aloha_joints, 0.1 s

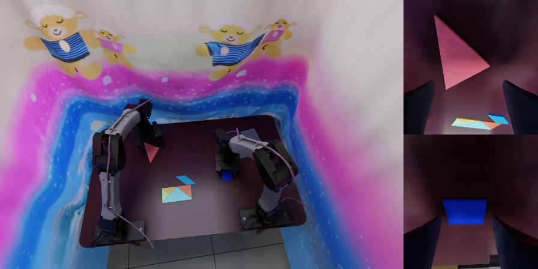R joints 26 99 55 -47 0 34, 213 -182 19, -1 -1 -100, -13 -99 1, 65. L joints -15 131 109 -67 0 -36, 397 184 44, 1 0 -100, 36 -93 0, 85. Camera -162 -41 1000, 53 -3 -85, -10 -100 -2
[-0.260, 2.287, 1.894, -1.169, 0.003, -0.629, 0.97, 0.461, 1.720, 0.962, -0.817, 0.003, 0.592, 0.74]

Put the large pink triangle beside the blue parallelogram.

[-0.257, 2.301, 1.867, -1.137, 0.005, -0.572, 0.98, 0.461, 1.720, 0.962, -0.817, 0.003, 0.592, 0.75]
